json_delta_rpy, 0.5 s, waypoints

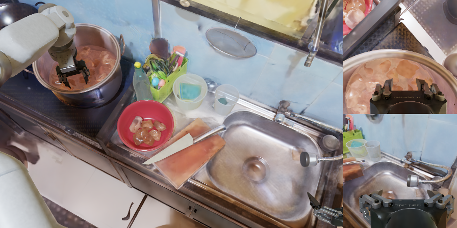R 294 -341 186, 77 22 -60, 27 -96 0, 102. L 571 462 155, 1 8 -100, -47 88 7, 54. Camera 81 74 1007, 44 5 -90, 12 -99 0

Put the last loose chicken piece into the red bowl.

{"left": {"position": {"x": -7.1, "y": 0.8, "z": -11.2}, "rotation": {"roll": -3.3, "pitch": -2.4, "yaw": -20.2}}}
